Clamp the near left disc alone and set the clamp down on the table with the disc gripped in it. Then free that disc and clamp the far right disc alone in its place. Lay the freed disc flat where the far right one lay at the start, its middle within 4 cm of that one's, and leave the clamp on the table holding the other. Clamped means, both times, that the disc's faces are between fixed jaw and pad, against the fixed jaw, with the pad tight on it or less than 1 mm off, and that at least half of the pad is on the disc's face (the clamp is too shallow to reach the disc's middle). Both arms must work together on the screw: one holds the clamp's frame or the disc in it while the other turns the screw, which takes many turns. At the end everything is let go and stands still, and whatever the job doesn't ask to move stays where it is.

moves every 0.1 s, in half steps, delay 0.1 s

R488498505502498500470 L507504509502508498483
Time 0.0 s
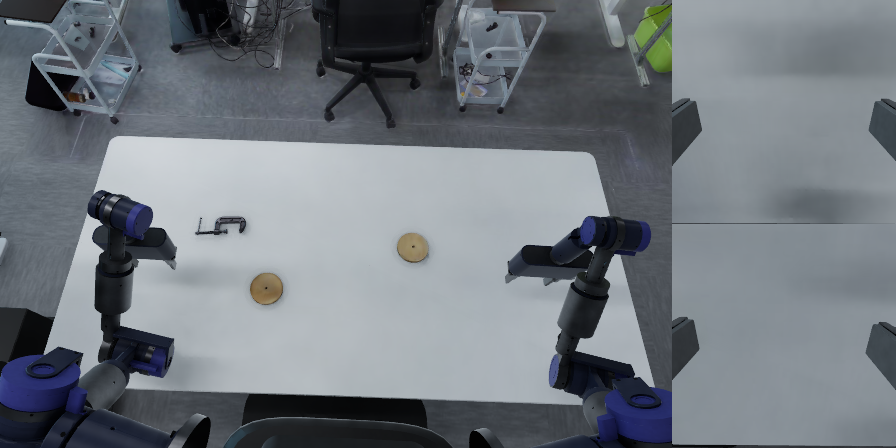C564 R621778344500600503600500494090e627764286 L384778353498600500600502496090e377764298

R481492510504494500470 L520506518504516496482
R477492512504494500487 L522508522504518496493
R477492512504494500500 L522508522504518498500
R477490512504492500500 L522508520504518498500
R477490514504492500500e505494510 L524508520504518496500
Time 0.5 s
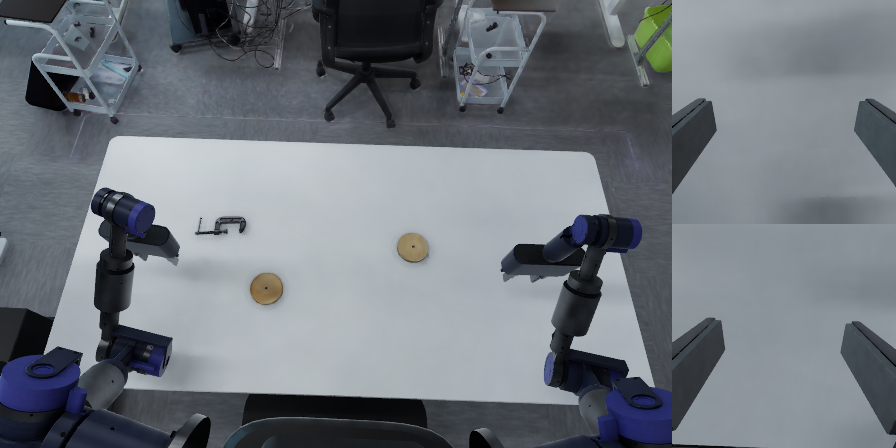C564 R615777346499600504600501498062e624764287 L387779358501600503598499482074e376764299

R477492514504494502500e507494509 L524508522504518496500
R487494509 L517504517502512498500
R485492509504496500500 L517504515502512498500
R479492512504494500500 L522506518504518496500
R485494509504494500500 L519506514504514496500
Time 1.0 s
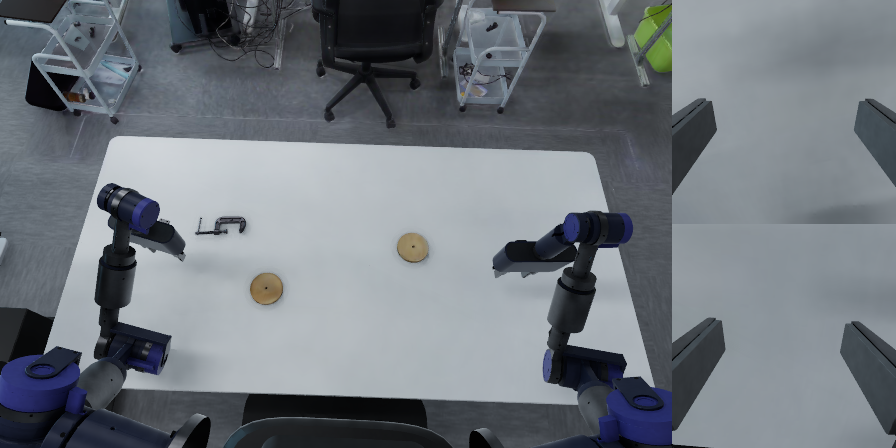C564 R610776348497600507600503503062e624763289 L391781363505600505595497469074e375763300

R485492509504494500500 L517506517504512498500
R479492512504494500500 L522508520504516498500
R485492511e509494509 L517506515502514498500
R485492509504496500500e513494509 L517504515502514496500
R481492512504494500500 L522506518504516496500
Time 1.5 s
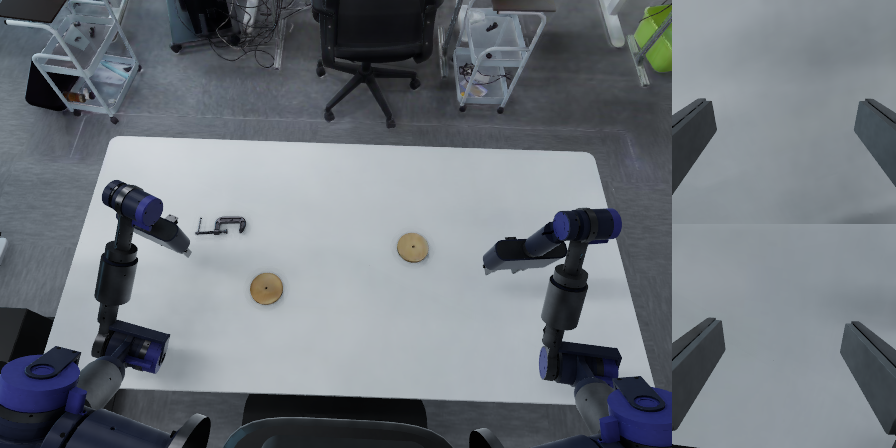C564 R604775350496600509600503507062e622763291 L394782367508600506590496457074e374762301

R481494512504494500500 L522506518504514498500
R481492512504494500500 L522506518504516498500
R479492512504494500500 L522508520504518496500
R481492512504494500500 L520506518504516496500
R481492512504494500500 L522506518504516496500
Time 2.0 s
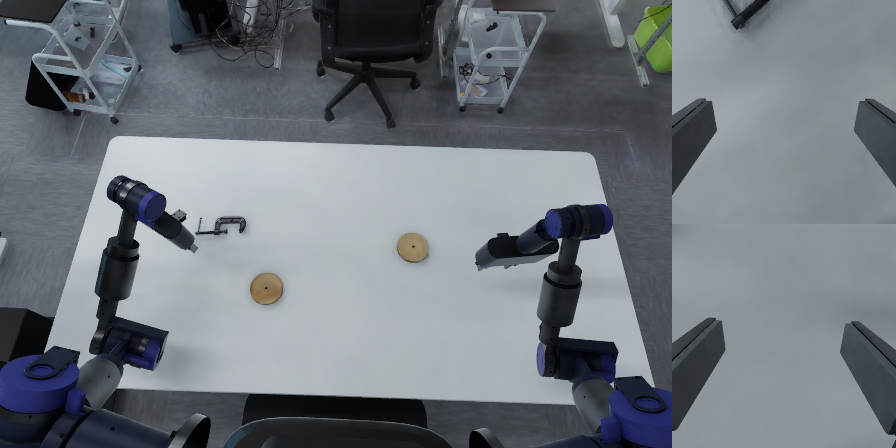C564 R599774353495599511599504512062e620762293 L398784372512599508583495444074e373761302

R477492512504494500500e505494510 L524508520504518496500
R479492510504494500500e507494509 L521506516502514498500
R483492512504494500500 L519506516502514498500
R479492512504494500500 L524508520504518496500
R477492512506492499500 L524508520504518496500
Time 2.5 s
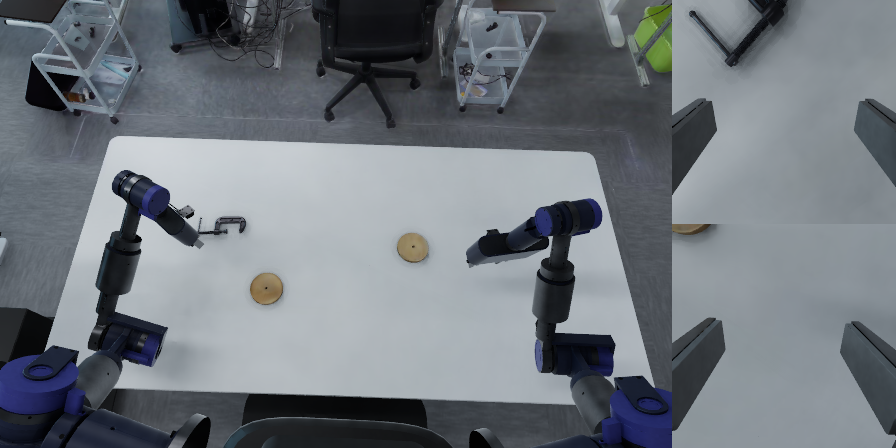C564 R592772355494599513598504517062e619761295 L402786377515598508573494432074e372760305

R477492512506494499500 L524506520504518496500
R477492512504494500500 L524506522504518496500
R477492514504494502500 L524508522504518496500
R477490514504494502500 L524508520504518498500
R477492512504492500500e501492512 L524506520504518498500
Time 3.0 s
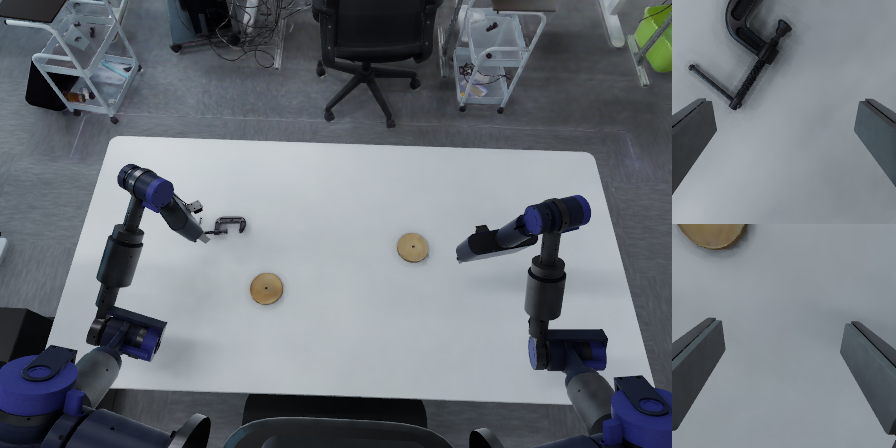C564 R586771358492598516598505522062e616761297 L406788383520598508561494421074e371758307

R477492512504492500500e503492512 L524506520504518496500
R477492512504494500500 L524508520504518496500
R477490512506494499500 L524508520504518496500
R477492512506494499500 L524508520504516496500
R477492514504494500500 L524506520504516496500
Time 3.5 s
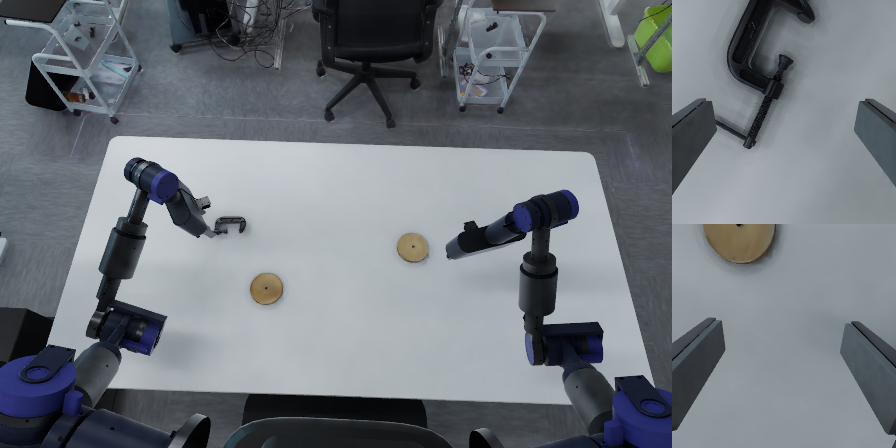C564 R579770360490598518596505528062e614759299 L411790388525597508547495412074e371756310

R477492514504494500500 L524506520504518496500
R477490512504492502500 L524506520504518496500
R477492512504494502500 L524506520504518498500
R487494509 L517504513502510498500
R491494507504496498500 L515504511502508498500
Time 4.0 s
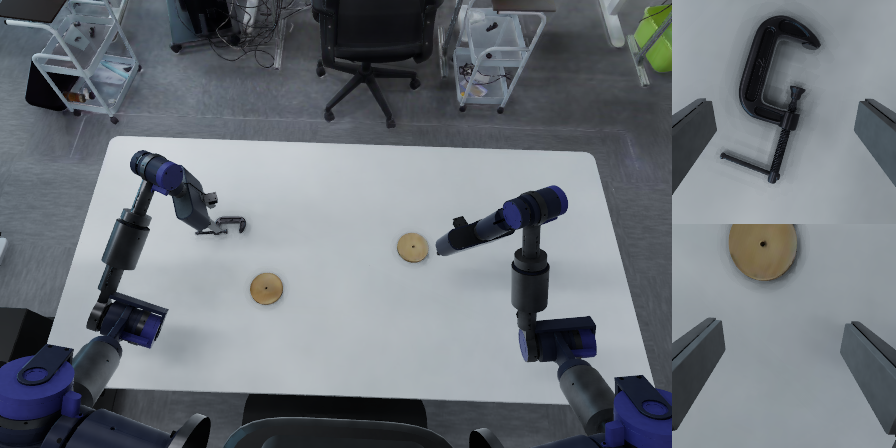C564 R572768363488597520594505532062e610758301 L415791394528596506533497406074e372753314

R487494509504494500500 L517506513502512498500
R485494509504494500500 L519504512502514498500
R487494509 L519504512502512498500
R489494509502496500500 L517504511502510498500
R491494509 L515504511502510498500
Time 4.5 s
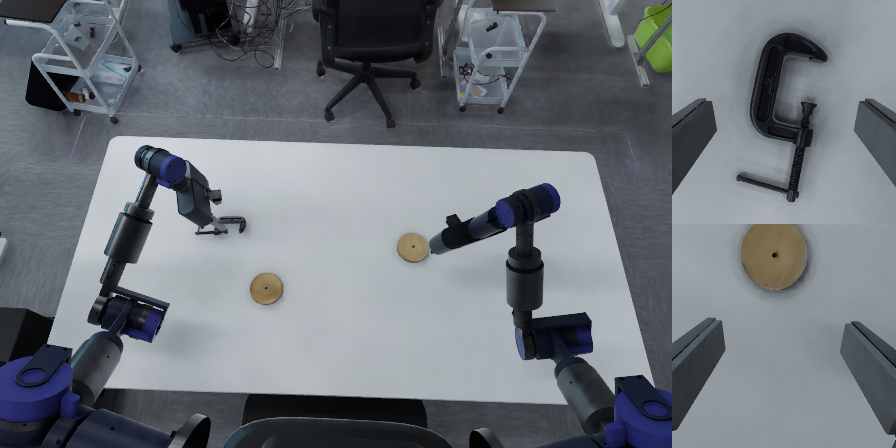C564 R568767364487597521593505536062e608758302 L417792397531595505522497403074e373751317

R493494507504498500500 L515502507502508498500
R493494507 L513502507502506498500
R495496506502496500500 L513504507502506498500
R495496506e509496507 L513502507502506498500
R495496506 L512502505502506500500
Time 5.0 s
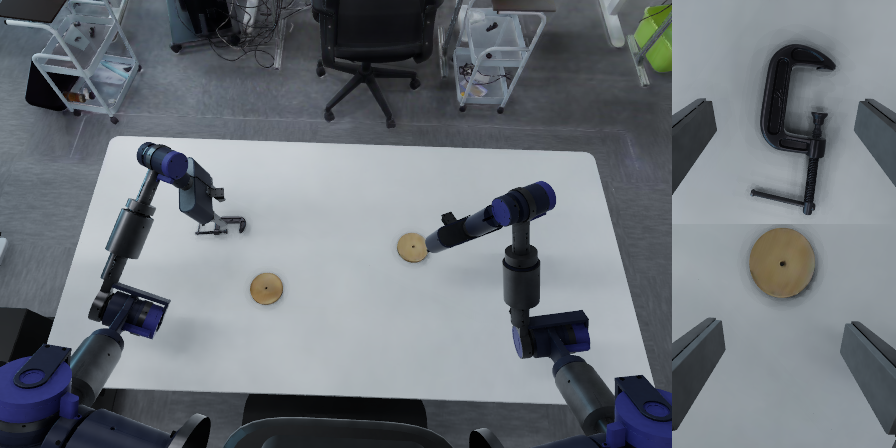C564 R565767365485597521592506539062e607757303 L419793400533594504517498401074e374750318

R497496506504498500500 L512502505502506500500
R496496504 L512502503
R496496504 L510502503500504498500
R498496504 L510502503500506498500
R498496504502498498500 L510502503
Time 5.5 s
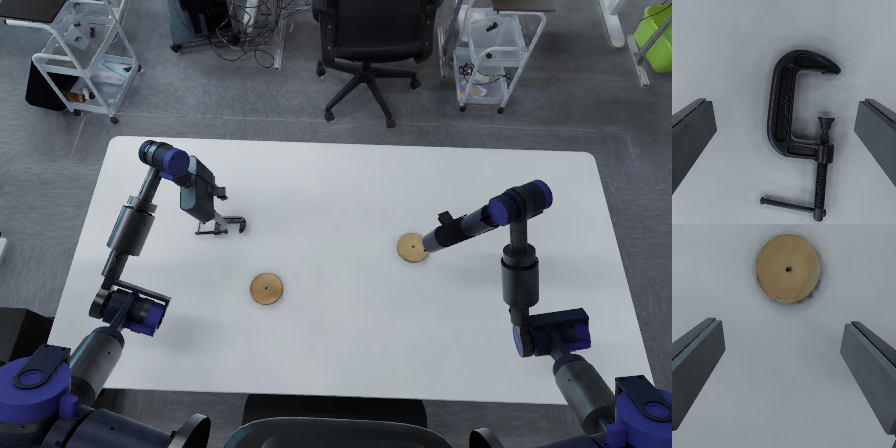C564 R564767366485596522592505539062e607757303 L420793401533594503513499401074e374749320

R499496506 L510502503502504500500
R499496506 L510502503
R500496504502498500500 L510502501500504500500
R498496504 L510502501
R498496504 L510502503502504498500
